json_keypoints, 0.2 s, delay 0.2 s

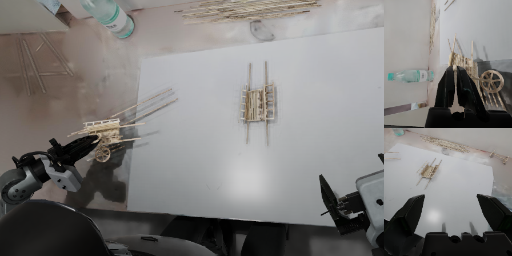R 175 -275 179, 74 33 -58, 40 -92 -1, 82. L 213 221 122, 61 -61 -51, -64 0 -77, 4. Camera 145 -187 685, 16 31 -94, 7 -95 -30
{"right": {"points": [85.8, -314.5, 249.0, 154.2, -228.0, 179.6, 195.0, -321.2, 178.2]}, "left": {"points": [139.6, 293.4, 183.3, 205.2, 220.6, 113.0, 220.6, 220.5, 131.7]}}

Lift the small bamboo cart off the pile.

{"right": {"points": [85.8, -314.5, 249.0, 154.2, -228.0, 179.6, 195.0, -321.2, 178.3]}, "left": {"points": [139.9, 294.7, 185.7, 208.3, 221.1, 119.3, 220.7, 221.2, 135.0]}}
